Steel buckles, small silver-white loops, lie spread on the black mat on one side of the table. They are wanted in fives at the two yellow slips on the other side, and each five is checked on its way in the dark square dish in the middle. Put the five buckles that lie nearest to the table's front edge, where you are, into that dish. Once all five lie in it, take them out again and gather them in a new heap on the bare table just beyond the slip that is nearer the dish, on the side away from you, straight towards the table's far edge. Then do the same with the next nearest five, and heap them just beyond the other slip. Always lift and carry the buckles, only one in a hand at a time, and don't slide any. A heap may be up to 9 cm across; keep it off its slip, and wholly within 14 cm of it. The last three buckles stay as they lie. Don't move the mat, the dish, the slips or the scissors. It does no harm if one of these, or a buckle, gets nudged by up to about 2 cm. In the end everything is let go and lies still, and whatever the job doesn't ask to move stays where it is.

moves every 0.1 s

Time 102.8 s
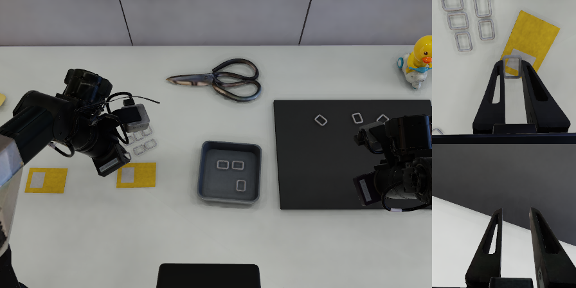C565 R574701321488594531595501532027 L454704338531594514544499410018

L429504513500477501490
L429506513500477501490
L429509512500477500490
L429511512500477500490
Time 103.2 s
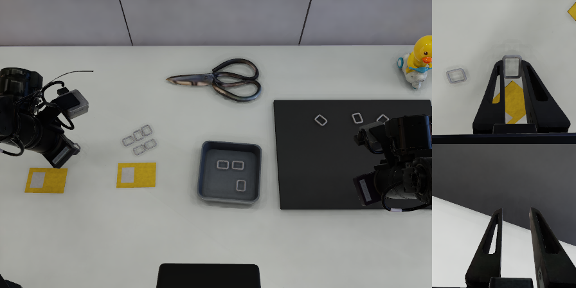C565 R574701321488594531595501532027 L427706344525594524569500427018

L438516511499480500490
L448522509498483500490
L470525504498490500490
L488524500498496500490
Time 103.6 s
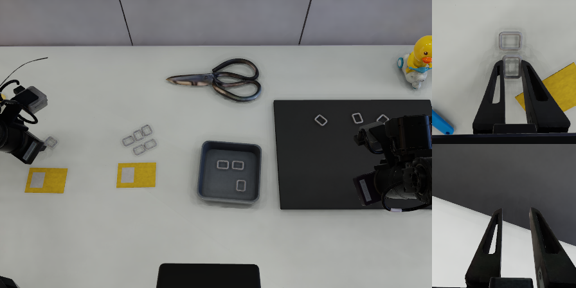C565 R574701321488594531595501532027 L410712348520594529581501441018

L499516498498499500514
L500509498498499500508
L500504499499500500506
L500503499
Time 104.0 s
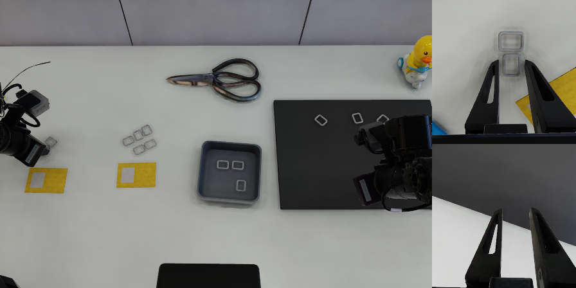C565 R574701321488594531595501532027 L410715347520594528581500442026

L500503499
L499503499
L500502499
L500503499
L500503499
L500502499
L500502499
L500502499
L500502499
L500502499
L500502499
L503494499
L507485498499502500500
L532480494500509500510
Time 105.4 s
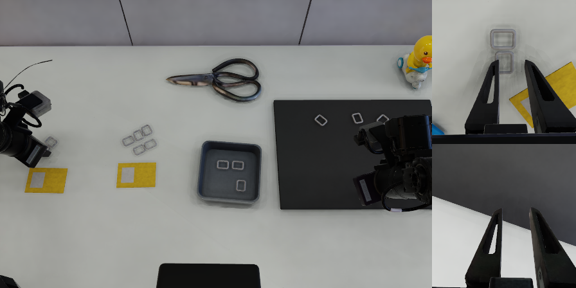C565 R574701321488594531595501532027 L413713346521594525580498440028

L555477492502515500510
L572480487502520500506
L574483486502521500500
L575487486501521499500
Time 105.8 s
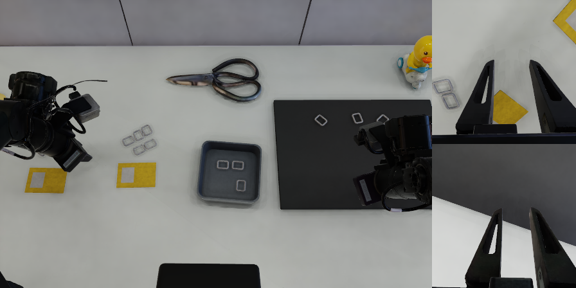C565 R574701321488594531595501532027 L439707341527594520562499422036

L576489486501521499500
L576492486501521499500
L575494485501521499500
L575497485500521500500
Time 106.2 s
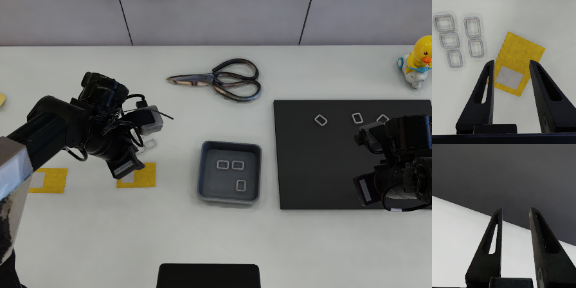C565 R574701321488594531595501532027 L468703335534593513538499408036

L576498486500521500500
L577501486500521500500
L576504486500520500500
L574507486499520500500
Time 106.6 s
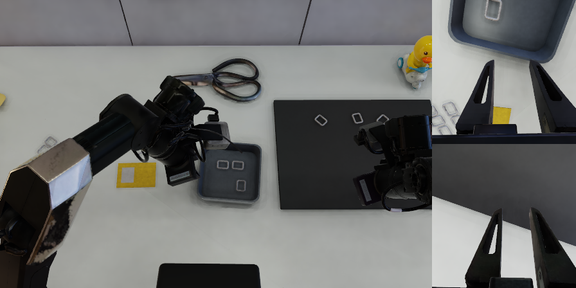C565 R574701321488594531595501532027 L496702329537593505512500401036

L572510487499520500500
L553514491499514500500
L535518495499509500500
L515513498499504501500
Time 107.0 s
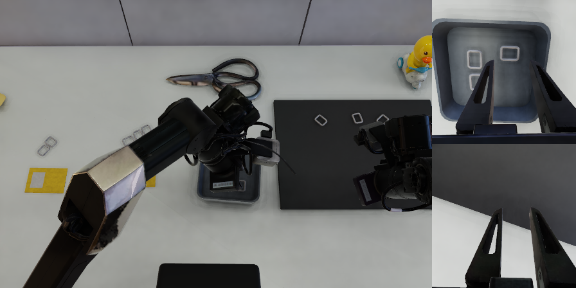C565 R574701321488594531595501532027 L515706326538593497494500400036

L505506500
hold
hold
hold
L500515499500502500500
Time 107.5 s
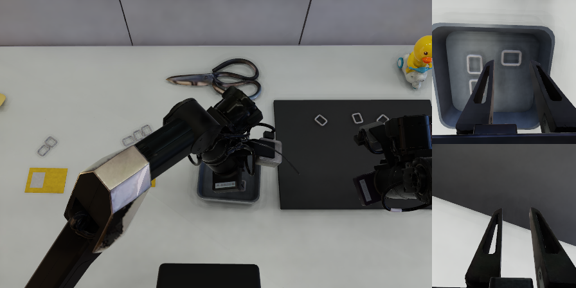C565 R574701321488594531595501532027 L515707326538593497494500400036

L500531499500504500500
L498528497499503501500
L497517498
L499505500500500499464
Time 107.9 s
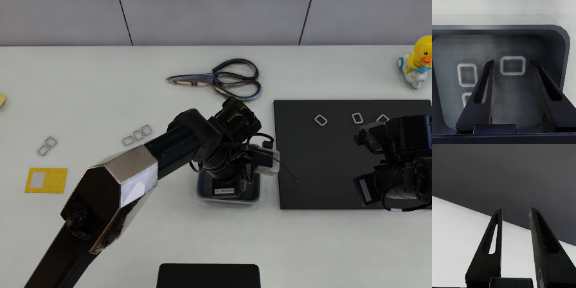C565 R574701321488594531595501532027 L515716326537593496490500400030

L500501500500500499464
L499500499500500500477
L499500500500500500477
L499500500500500500477
L499479501
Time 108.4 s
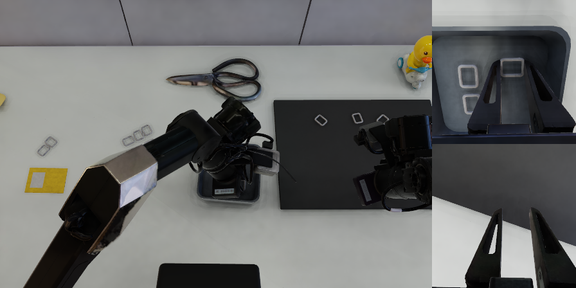C565 R574701321488594531595501532027 L515715325537593495490499400023

L499458501
L502465503
L503486503
L499503500
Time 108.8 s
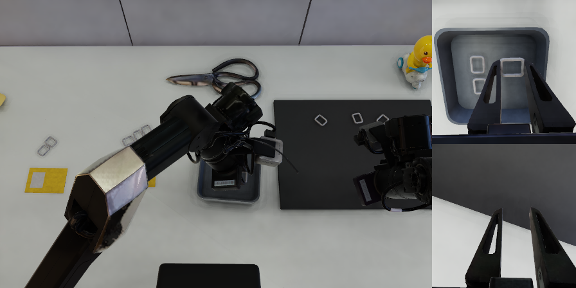C565 R574701321488594531595501532027 L515704326539592497490501400023

L499504500
L500502501
L500502501
L499503500
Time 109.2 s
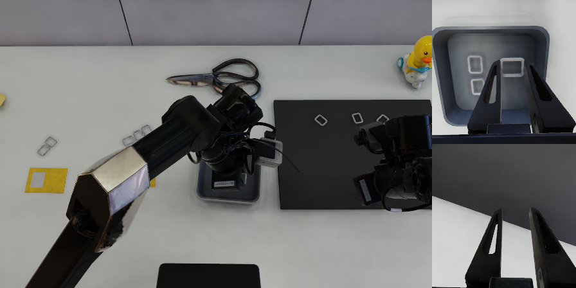C565 R574701321488594531595501532027 L515705325538593496490500400023

hold
hold
hold
hold
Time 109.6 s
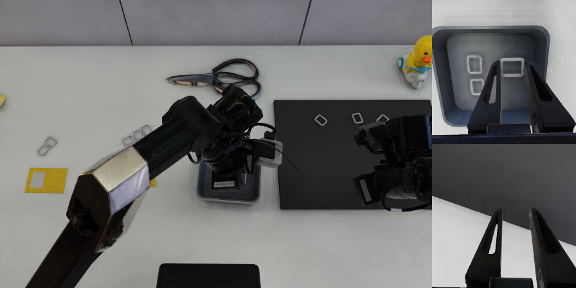C565 R574701321488594531595501532027 L515705325537593496490499400023

L491496504500497500490
L482493506500494500490
L459491513500488500490
L441491518501482499490
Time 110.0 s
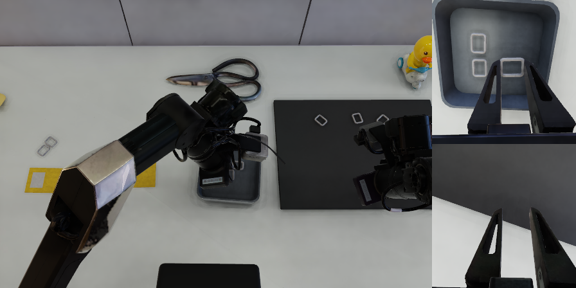C565 R574701321488594531595501532027 L506705328537593499500499400023

L427492521501478500490
L424492521501478500490
L424495520501478500490
L424498521501477499490
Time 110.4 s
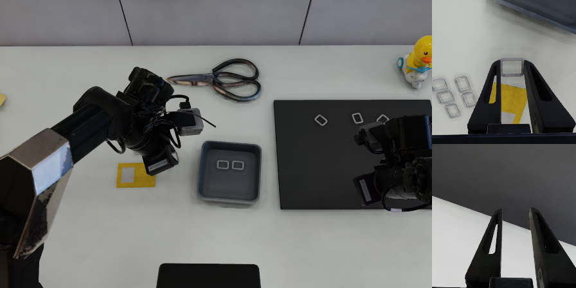C565 R574701321488594531595501532027 L478704338536593510529499404023

L425500521500477499490
L426501521500478500490
L426503521500478500490
L426504521500477500490
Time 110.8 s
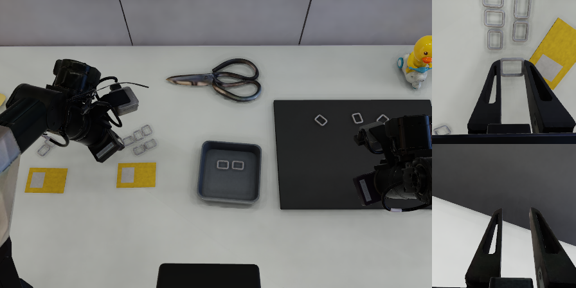C565 R574701321488594531595501532027 L450705347531593520556499417023

L426507521500477500490
L426509521500478500490
L433515519500480500490
L440520517499482500490
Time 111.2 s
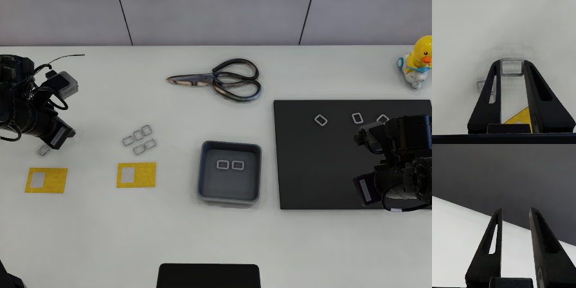C565 R574701321488594531595501532027 L423708355524592530577500436024

L464523510499489500490
L485524504499495500490
L498517499499499500514
L500509499499500500508
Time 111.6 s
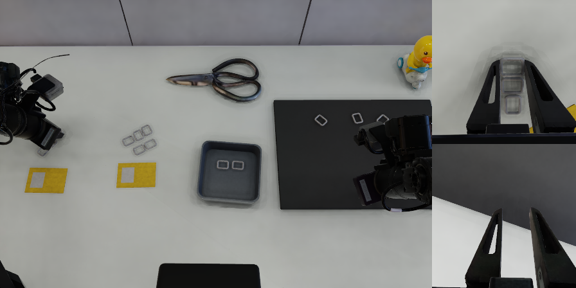C565 R574701321488594531595501532027 L417715357522592531581500442028

L500503500499500500506
hold
hold
hold
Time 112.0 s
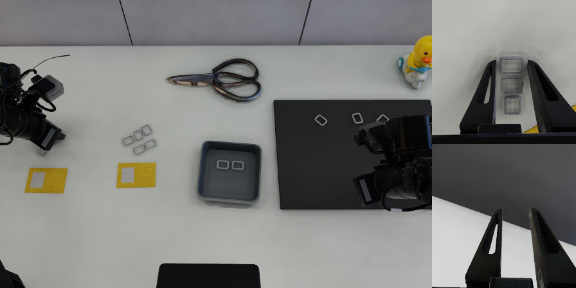C565 R574701321488594531595501532027 L417715357522592531581500442032

hold
hold
hold
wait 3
L503491499500501500500
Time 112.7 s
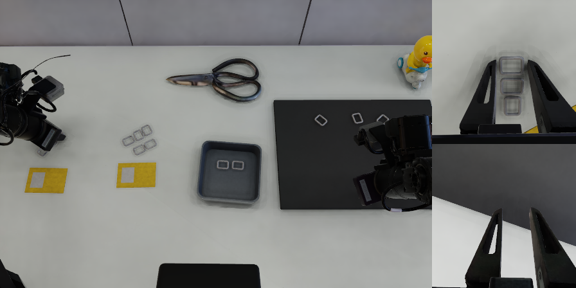C565 R574701321488594531595501532027 L417716356522593529581499442032

L507482498500502500500
L532477495502510500500
L554475492503518499500
L571478488502523499500
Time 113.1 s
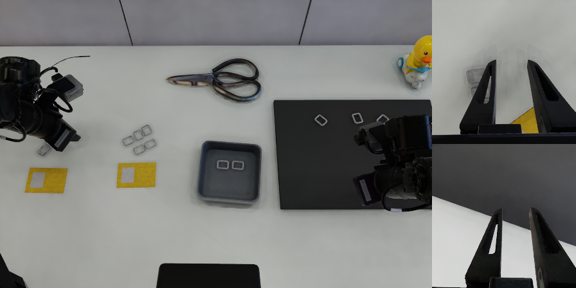C565 R574701321488594531595501532027 L430710353527593525571498430032

L573481487502523499500
L575486485502524499500
L576488485502525498500
L577491485502525498500
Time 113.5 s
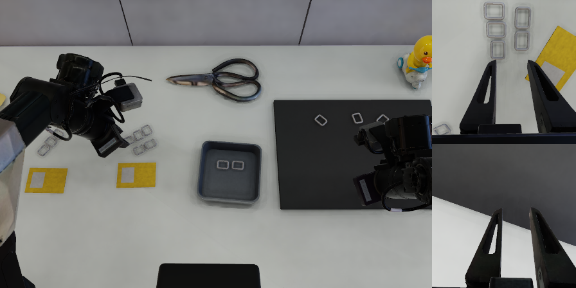C565 R574701321488594531595501532027 L459704347535592517545499411032

L576495486501524498500
L576498485500524499500
L576500486500524499500
L574504486500523499500
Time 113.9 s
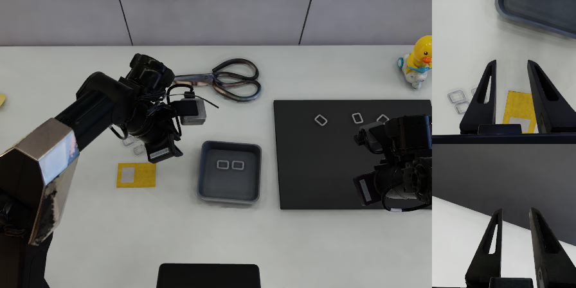C565 R574701321488594531595501532027 L487702341540591506514500401032

L572508487499522499500
L552512491499516499500
L535516495500511499500
L515512498499505500500
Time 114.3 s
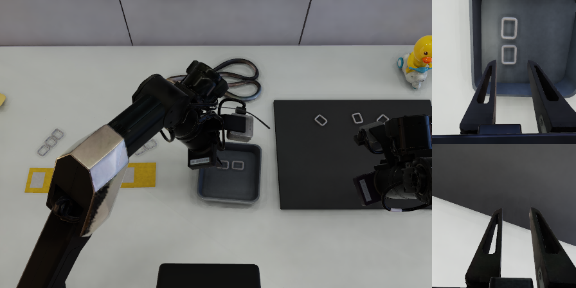C565 R574701321488594531595501532027 L505706337541591497494499400032

L505505500
hold
L501498501
L501498501
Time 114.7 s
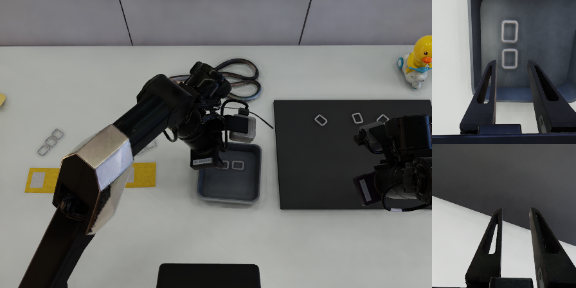C565 R574701321488594531595501532027 L506707337541591496494499400032

L501498500
hold
hold
L500515500
L500531500
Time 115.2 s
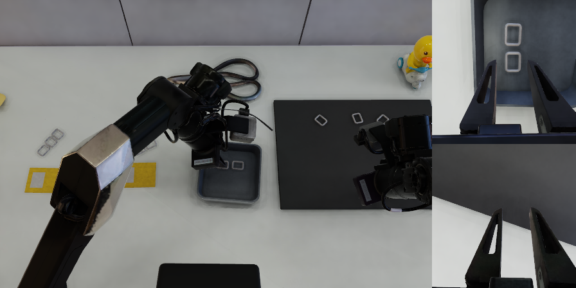C565 R574701321488594531595501532027 L507710338542591497494500400032

L497528497
L497514498
L499503499500501500468
L500500500500501500468
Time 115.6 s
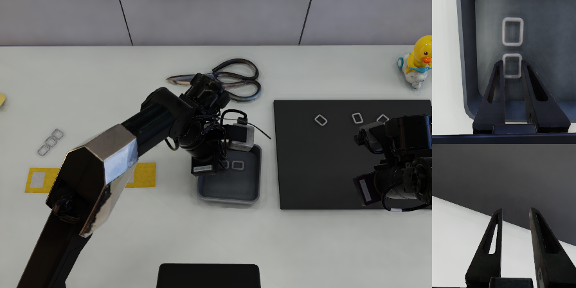C565 R574701321488594531595501532027 L506716337542591497493500400018

L500500500500500500482
L499501500500500500482
L499501500500500500482
L500479500
L500458500
L502465503
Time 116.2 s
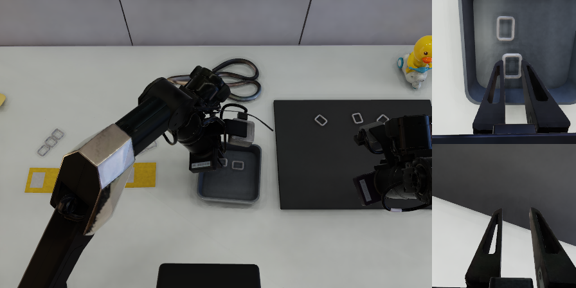C565 R574701321488594531595501532027 L506707337541591496493499400018

L503485504
hold
L499503500
hold
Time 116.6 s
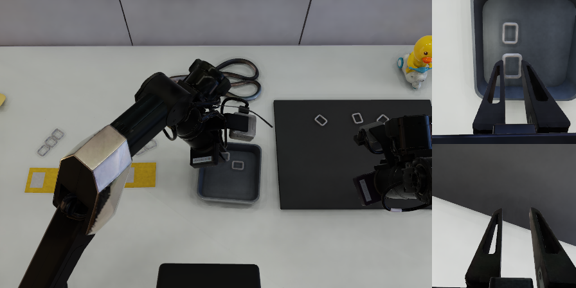C565 R574701321488594531595501532027 L506705337542591497493500400018

hold
hold
hold
L491497501500497500490
L482494502500494500490
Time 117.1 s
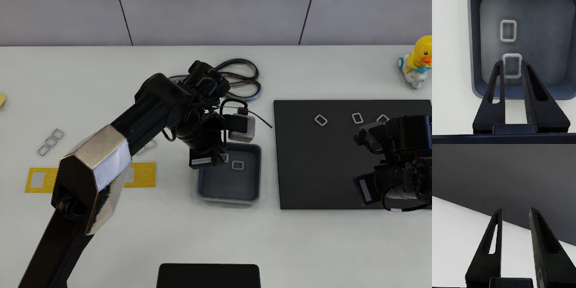C565 R574701321488594531595501532027 L505706337541591496494498400018

L460491506500486500490
L442488510502480499490
L428489510502476499490
L425491508502475499490
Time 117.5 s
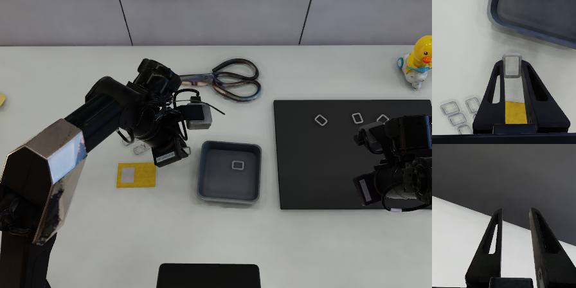C565 R574701321488594531595501532027 L483705341541591507521498402018

L425494508502475500490
L425497509502475500490
L425499509502475499490
L425501509501474499490
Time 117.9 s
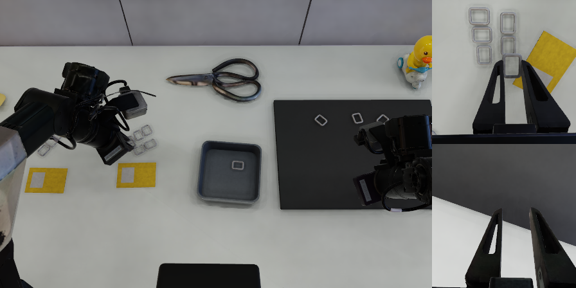C565 R574701321488594531595501532027 L455706345536591520553498415018

L425504509501474500490
L426506510501475500490
L434512509501477500490
L442517508501480500490
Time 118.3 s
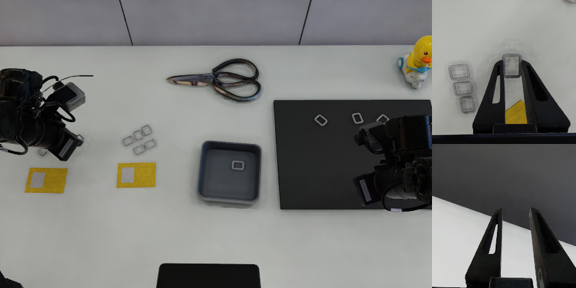C565 R574701321488594531595501532027 L428709349527591532577499436018

L466520503501489500490
L487520501500495500490
L498514499499499500514
L500506500500500501508
